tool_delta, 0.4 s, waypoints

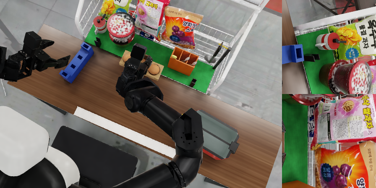R 20 1085 435, 29 67 68, 92 1 -40, 32. L -318 1046 449, 46 67 58, 78 1 -62, 92. Camera 1249, 0 97 24, 100 0 0

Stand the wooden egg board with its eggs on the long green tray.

R493502575499501500468 L500500500500500500501
